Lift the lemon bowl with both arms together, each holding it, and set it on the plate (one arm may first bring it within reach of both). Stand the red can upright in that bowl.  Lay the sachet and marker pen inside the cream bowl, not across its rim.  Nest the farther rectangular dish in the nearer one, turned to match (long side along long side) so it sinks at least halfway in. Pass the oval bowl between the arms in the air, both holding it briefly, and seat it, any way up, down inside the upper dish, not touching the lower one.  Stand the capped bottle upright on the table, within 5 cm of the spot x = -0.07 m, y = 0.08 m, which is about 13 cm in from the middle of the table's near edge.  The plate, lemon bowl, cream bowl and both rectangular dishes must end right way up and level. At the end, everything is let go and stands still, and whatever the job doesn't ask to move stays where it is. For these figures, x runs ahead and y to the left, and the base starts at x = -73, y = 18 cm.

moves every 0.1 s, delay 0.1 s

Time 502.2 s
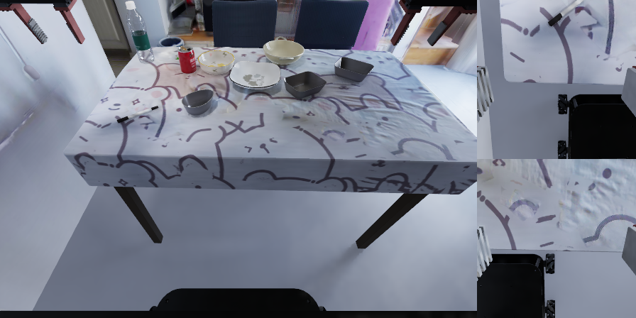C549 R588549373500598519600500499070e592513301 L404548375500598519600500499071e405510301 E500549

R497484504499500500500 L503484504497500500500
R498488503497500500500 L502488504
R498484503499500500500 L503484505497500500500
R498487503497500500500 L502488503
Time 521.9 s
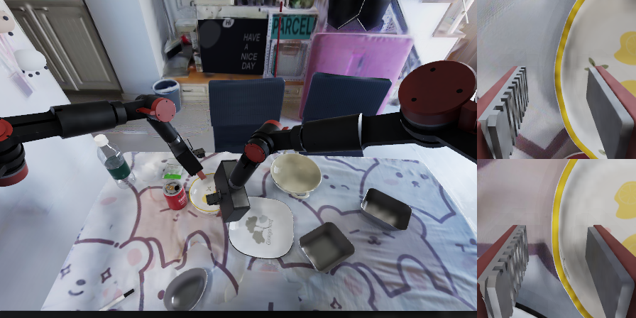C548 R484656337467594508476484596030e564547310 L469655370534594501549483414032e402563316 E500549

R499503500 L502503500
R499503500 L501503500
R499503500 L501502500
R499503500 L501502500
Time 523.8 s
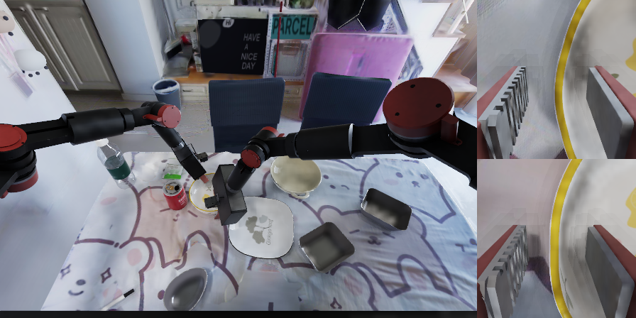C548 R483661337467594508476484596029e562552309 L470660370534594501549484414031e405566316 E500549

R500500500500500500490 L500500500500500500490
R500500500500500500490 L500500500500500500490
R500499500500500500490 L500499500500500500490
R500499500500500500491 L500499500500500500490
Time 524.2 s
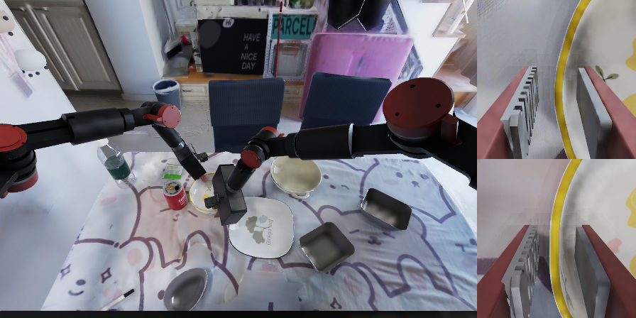C548 R483661337467594508476484596017e562552309 L470660370534594501549484414019e405566316 E500549

R500500499500500500492 L500500500500500500492
R500500500500500500494 L500500500500500500493
R500499500500500500495 L500499500500500500495
R500499500500500500495 L500499500500500500495
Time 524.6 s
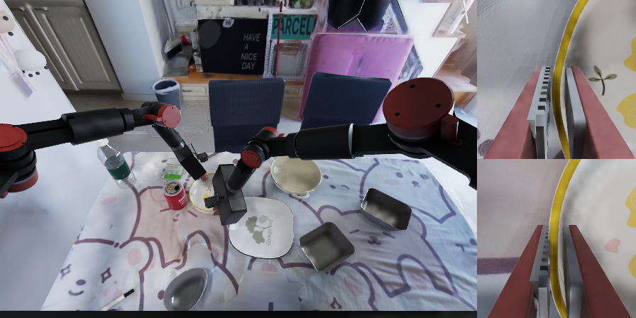C548 R483661338467594508475483595006e562552309 L471660370534594501549483414007e405566316 E500549

R500500500500501500495 L500500500500500500495
R500500500499501500496 L500500500500500500495
R500499500499501500505 L500500500500500500495
R503487498 L502487498500500500505
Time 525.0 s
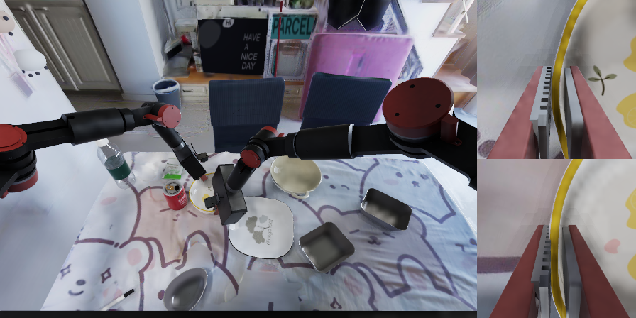C548 R483661338468594508474483595005e562551309 L471660370534594501548483414007e405566316 E500549

R505475496 L504474496
R510471493 L510472494
R516474490 L517474490
R519476487 L518475488
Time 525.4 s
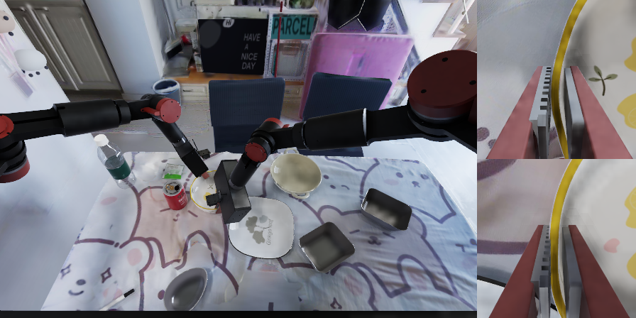C548 R486653334468594507475484595005e565542309 L474652366534594500548483414007e404560316 E500549

R519475488 L518475488
R519475488 L519475488
R519475488 L519475487
R519475487 L519475487
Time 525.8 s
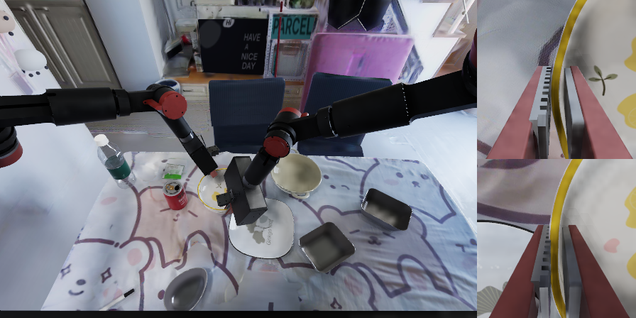C548 R494642328468594507475484595005e572529308 L482642360534594500548483414007e405552316 E500549

R519475487 L519475487
R511485493 L511485493
R502496499 L503495499
hold
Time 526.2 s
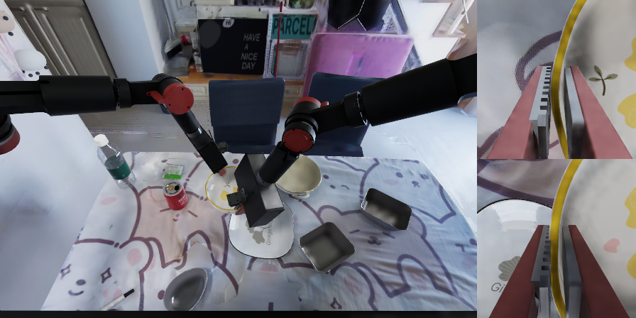C548 R500635324468594508475484595005e578520306 L488635356534594500548483414007e408546316 E500549

hold
R504503498 L504503498
R508506495 L508507495
R509507493 L509508493
R508508493 L509508493
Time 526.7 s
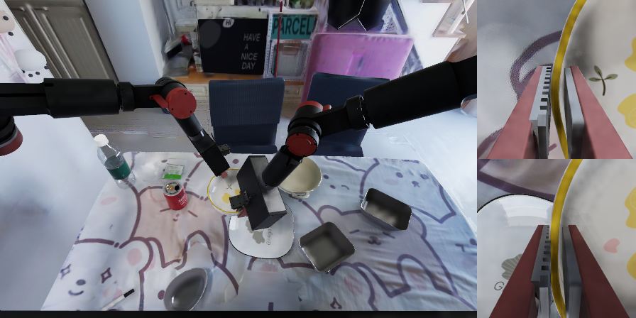C548 R502637323468594508475484595005e578520306 L490636355534594500548483414007e409547316 E500549

R509508494 L509508494
R508506495 L508507495
R508506494 L508507495
R508508493 L509507494
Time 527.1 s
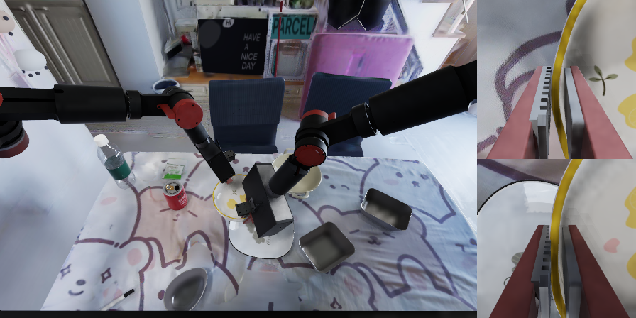C548 R505640320468594507475484595005e579520306 L493640352534594500548483414007e411548316 E500549

R509508493 L510508493
R509508493 L510508493
R509508494 L509508493
R507507494 L508507495
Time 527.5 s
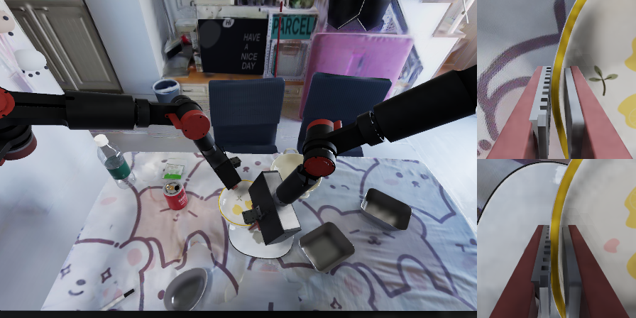C548 R509644317468594507475484595005e579520306 L497643349534594500548483414007e414549316 E500549

R507507494 L508507495
R508507494 L509507494
R509508494 L509508493
R509508494 L509508493
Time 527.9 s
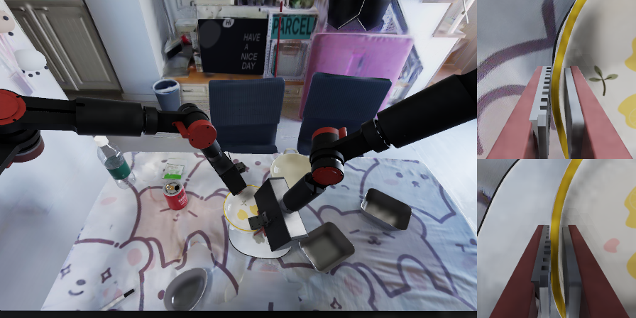C548 R512647315467594508475484596005e579519305 L501646347534594500548483414007e417551315 E500549

R509508493 L509508493
R506505495 L506506495
R506506496 L507506495
R508507495 L509507494
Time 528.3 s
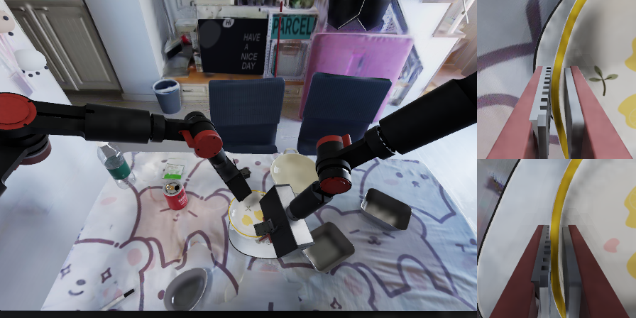C548 R516650312467594508475484596005e578519305 L504649344534594501548483414007e420552315 E500549

R509508493 L510508493
R509508493 L509508493
R509509494 L509508494
R506506496 L506505496
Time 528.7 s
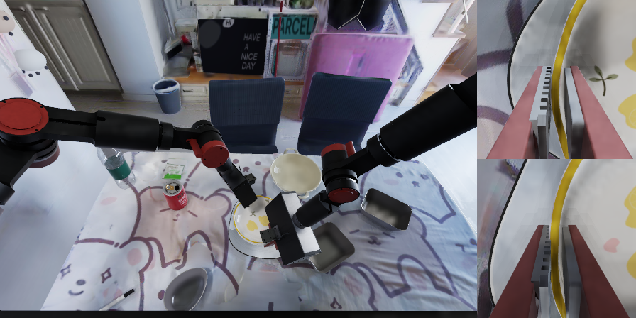C548 R519653309467594507475484596005e575519304 L507653341534594500548483414007e423554314 E500549

R502506498 L503506498
R500509500 L501509500
R500508500 L500508500
R500504500 L500505500
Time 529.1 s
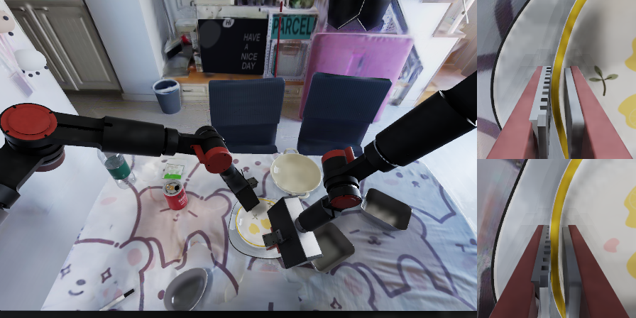C548 R521656309467594508476484596005e572520304 L509656341534594500548483414007e425556314 E500549

R499501500500499500517 L500501501500500500516
R499500500500500500517 L500500500500500500516
R500500501501499500510 L500500500500500500509
hold
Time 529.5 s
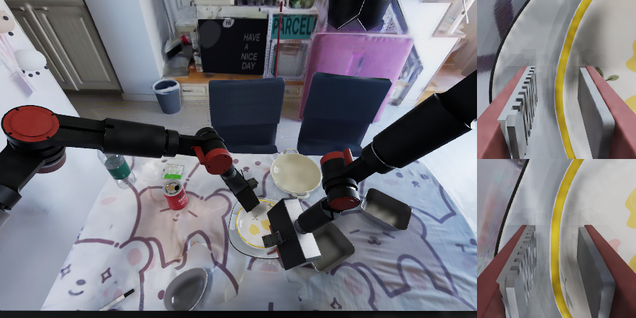C548 R521657308468594507477485596021e571521304 L509657341534594501548483414022e425556314 E500549

hold
hold
R503491499 L497491500
R505483498 L494483500
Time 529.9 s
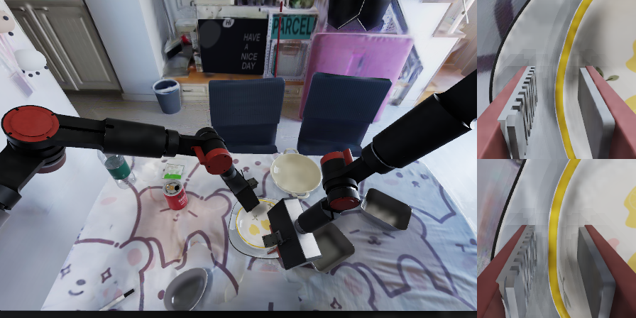C548 R521657308468594507476484596021e571520304 L509656341534594501548483414022e425556314 E500549

R507480500 L493479501
R507479500 L493479500
R508468499500500500540 L491468500501500500540
R510458498500500500540 L489458501501500500540
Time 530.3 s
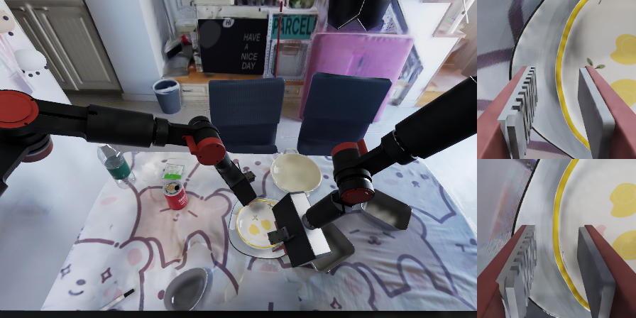C548 R523648307468594507475484595026e579514302 L506647341534594501548483414027e420549315 E500549

R511454499500501501538 L488454502500499500538
R510454499500501501526 L489454501500499500526
R506473500501500500514 L494473501500500500514
R502492501 L498492501
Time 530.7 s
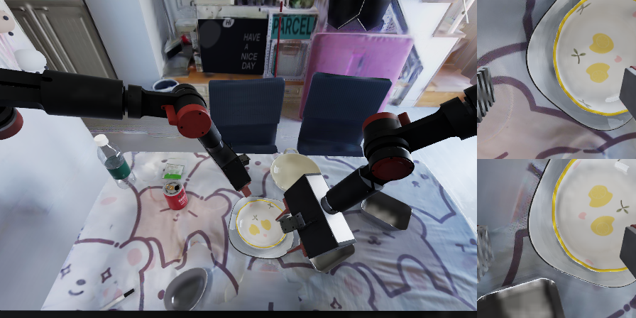C548 R527630307467594507475484596069e595505297 L502629341535594502549484414069e414539314 E500549

hold
hold
hold
R503500505e504501501
R514501518504499500500e512501500
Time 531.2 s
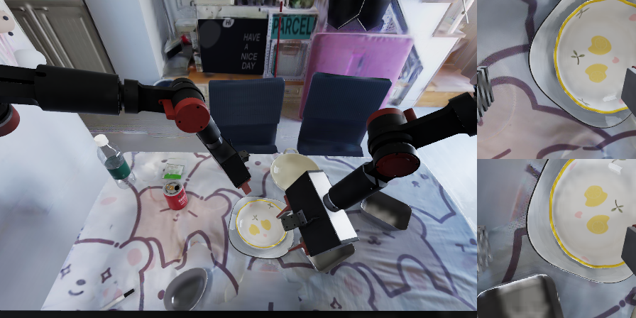C548 R528629307467594508475483595070e597504296 L502628342535594502549484414070e414537314 E500549

R529501534509498500500e522500498
R546502545513496499500e533500496
R561503550516494497500e541501493
R574505550517493495500e546503490
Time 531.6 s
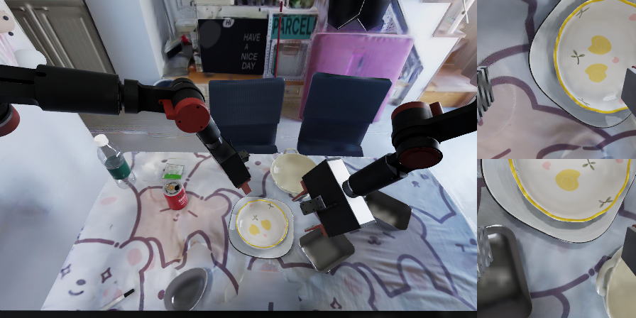C548 R543630322468593520470470590070e607504294 L502628342535594502549484414070e414537314 E500549

R585507544516492493500e550505486
R593510532515491491500e552508482
R595514518513491489500e551510479
R593518504510490489500e549512476
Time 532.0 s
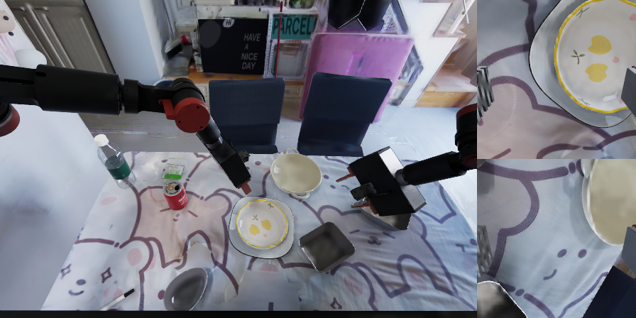C548 R580634338475589538453455576070e628507288 L502628342535594502549484414070e414537314 E500549

R587521490507489489500e545513474
R577522480505490490500e539513474
R564522474503490491500e533512475
R550520472501491493500e526511478
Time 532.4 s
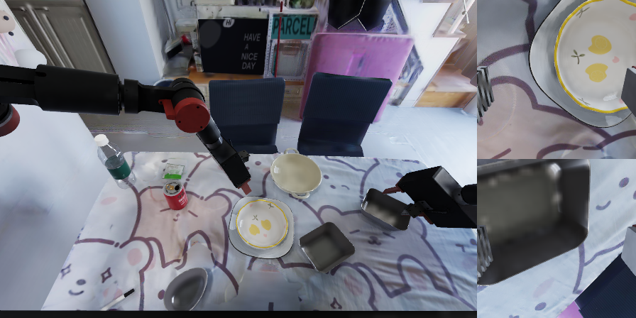C548 R614643333483588543435457562070e645512278 L502628342535594502549484414070e414537314 E500549

R535515475500494495500e518508483
R519509485500497498500e510505490
R506503494e504502496
hold
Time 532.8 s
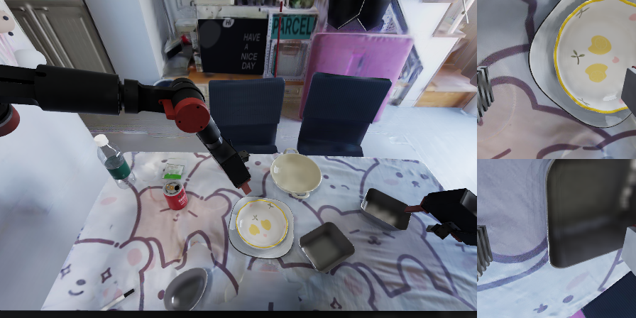C548 R627648324485589542427461556070e652515272 L502628342535594502549484414070e414537314 E500549

hold
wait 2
L492500504501501500500e494499500
L470502512503504501500e477498501
L444504520506506503500e457498500
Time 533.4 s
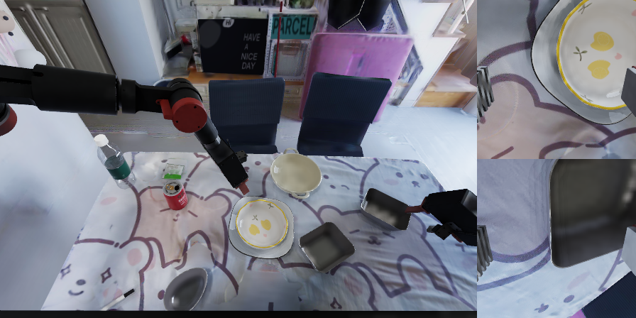C548 R627649324485589542427461556070e652515271 L498629342534594502547485413070e410537314 E500549

L424505523507508503500e441498497
L415506518507510503500e432500491
L415508509506510503500e432502485
L425508501505509502500e439504481
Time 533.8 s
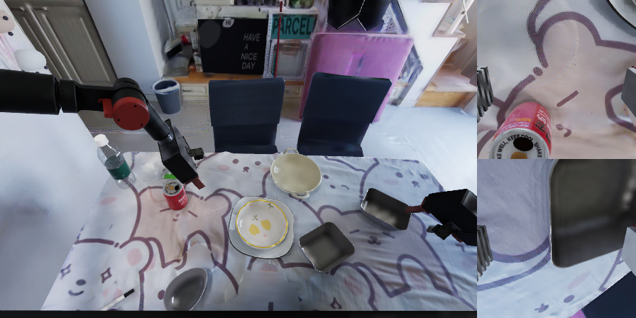C548 R627649324485589542427461556070e652515272 L467632350530595507534496406070e387537312 E500549

L443506496503507501500e451505481
L466504496502504500500e471503487
L487502498e489501494
L498499500
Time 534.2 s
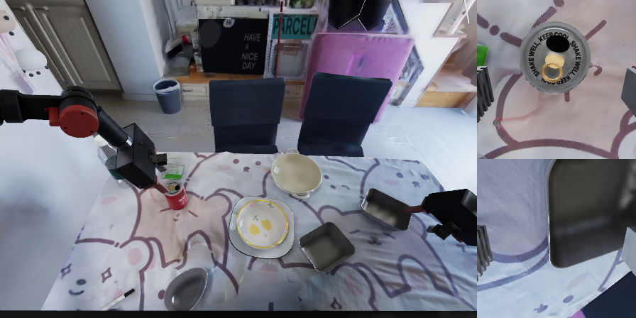C548 R627649324485589542427461556070e652515271 L446635348529595508526500403070e370539306 E500549

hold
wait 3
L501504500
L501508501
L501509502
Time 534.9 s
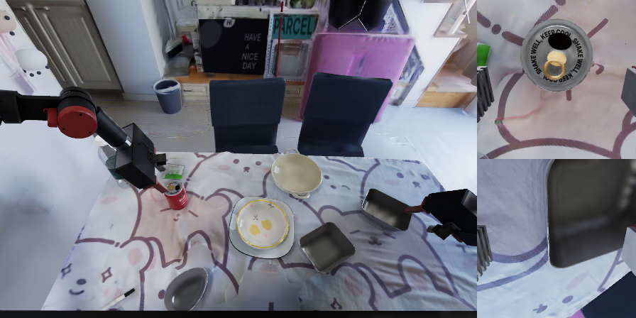C548 R627649324485589542427461556070e652515271 L446635349529595509526501403070e369539306 E500549

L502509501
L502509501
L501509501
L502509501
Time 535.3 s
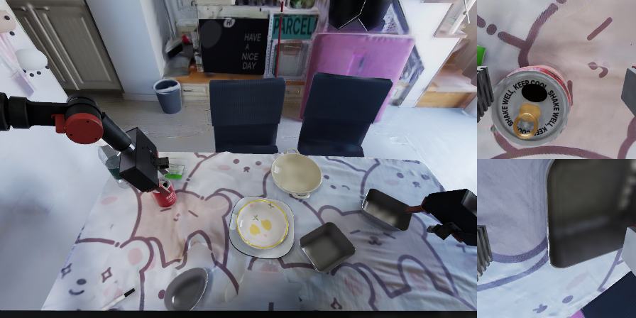C548 R627649324485589542427461556070e652515271 L447639349529595509525501403070e371541307 E500549

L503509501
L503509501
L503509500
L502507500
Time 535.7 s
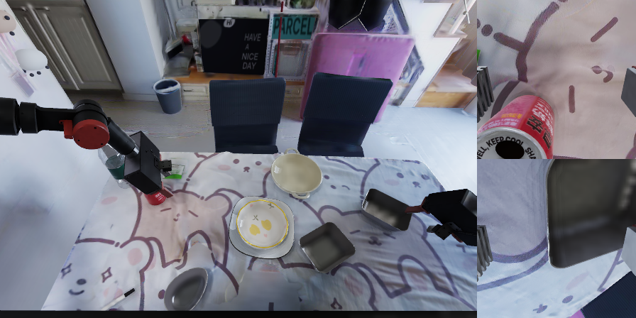C548 R627649324485589542427461556070e652515271 L448643350529595509525501403070e372543308 E500549

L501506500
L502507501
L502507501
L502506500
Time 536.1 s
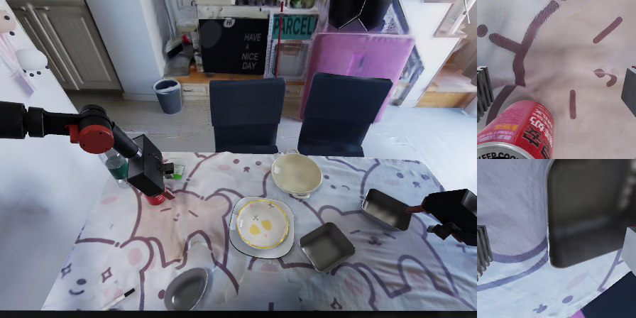C548 R627649324485589542427461556070e652515271 L449646350529595509525501403070e373545309 E500549

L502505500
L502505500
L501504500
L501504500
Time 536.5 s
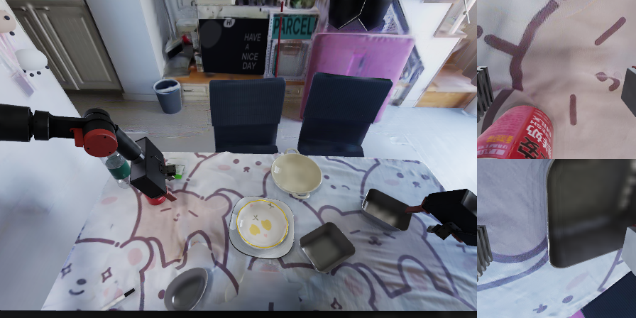C548 R627649324485589542427461556070e652515271 L449648350529595509525501403070e374546309 E500549

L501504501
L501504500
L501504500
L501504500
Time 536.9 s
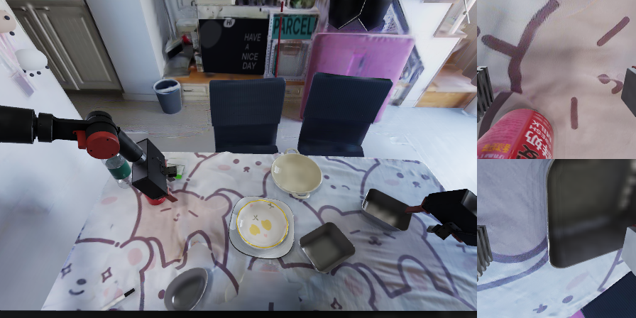C548 R627649324485589542427461556070e652515271 L450650350529595509525501403070e375547310 E500549

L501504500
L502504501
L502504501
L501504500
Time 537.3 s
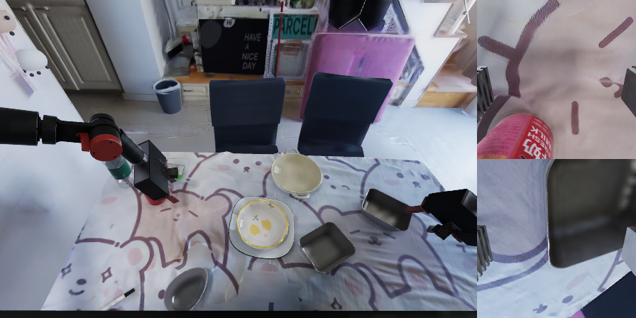C548 R627649324485589542427461556070e652515271 L450651350529595509526501403070e376548310 E500549

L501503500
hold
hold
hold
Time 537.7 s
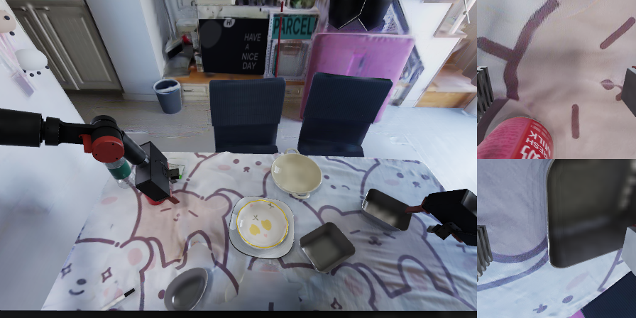C548 R627649324485589542427461556070e652515271 L451652351529595509525501403070e376548310 E500549

hold
L495481499
L490463497
L489454499
L488455498
L493474499
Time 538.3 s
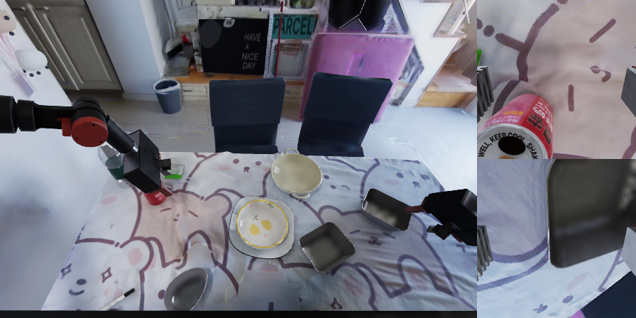C548 R627649324485589542427461556070e652515271 L447638350529595508526501403070e371542307 E500549

L498493500
hold
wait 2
L485499504e488509495
L451500511e464527483
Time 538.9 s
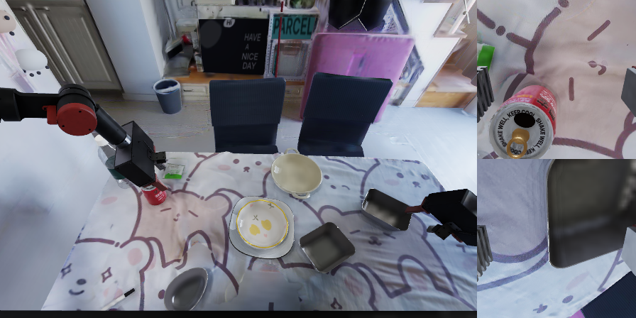C548 R627649324485589542427461556070e652515271 L445634350529595509525501403070e368540305 E500549

L440503511e459531477
L467503504e479516487
L493501500
hold
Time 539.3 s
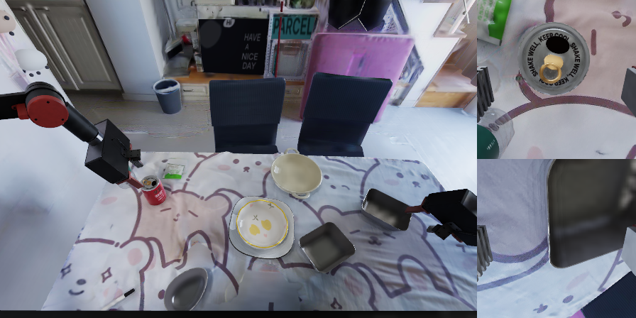C548 R627649324485589542427461556070e652515271 L428635353528595509526501403070e357548299 E500549

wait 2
L500503501
L500507501
L499509501
L499510502
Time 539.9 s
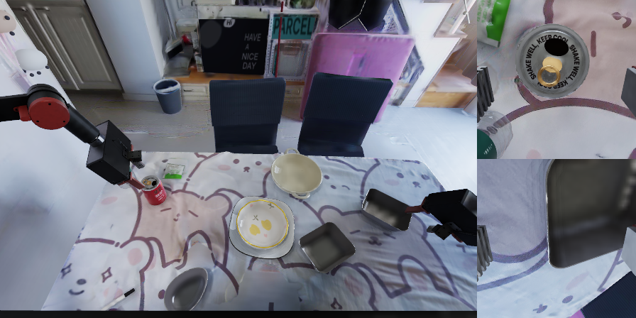C548 R627649324485589542427461556070e652515271 L428636353529595509526501403070e357549299 E500549

L499510502
L499507501
L501507500
L502508501
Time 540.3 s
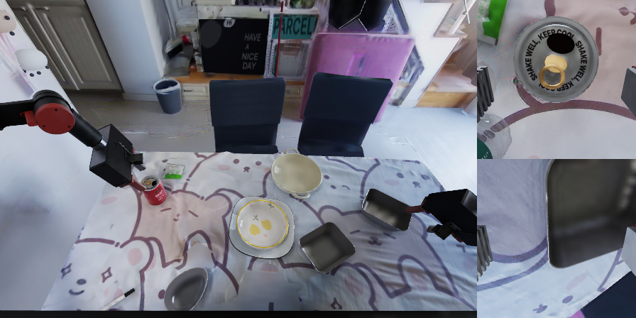C548 R627649324485589542427461556070e652515271 L428640354529595509526501403070e357550300 E500549

L503509501
L503509500
L502507500
L501506501
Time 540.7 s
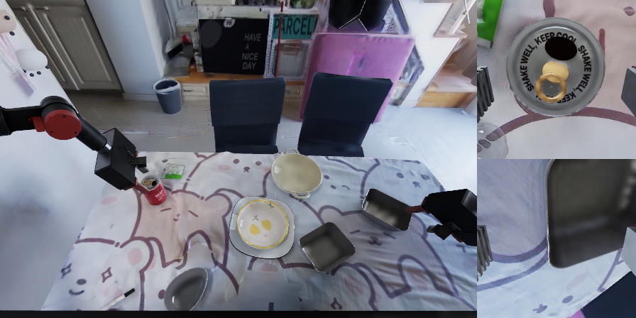C548 R627649324485589542427461556070e652515271 L429643354529595509526501403070e359552301 E500549

L502507501
L502507500
L502506500
L502506500
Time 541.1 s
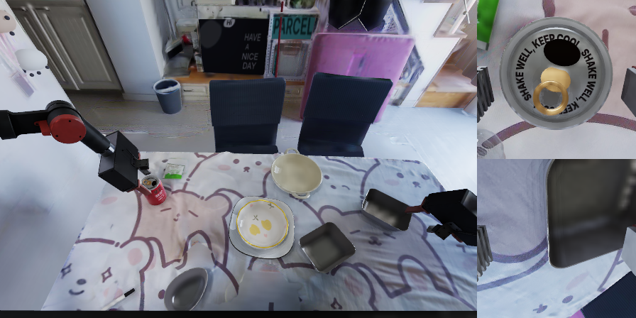C548 R627649324485589542427461556070e652515271 L430646354529595509525501403070e359553302 E500549

L502505500
L501504501
L501503501
L501504500
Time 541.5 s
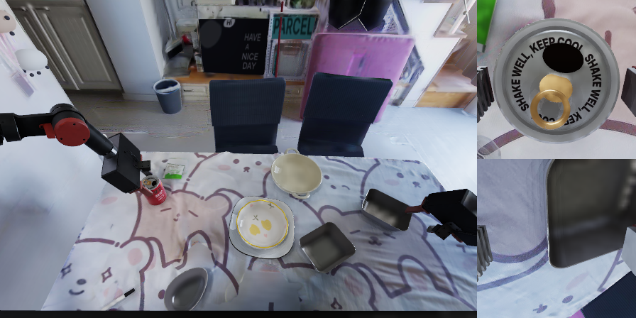C548 R627649324485589542427461556070e652515271 L431648354529595509526501403070e360554302 E500549

L501504500
L501504500
L501504500
L501504500
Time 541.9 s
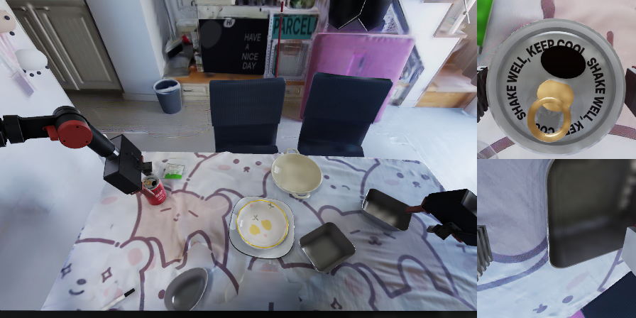C548 R627649324485589542427461556070e652515271 L431650354529595509525501403070e361555303 E500549

L501504500
L501505500
L501505500
L501503500
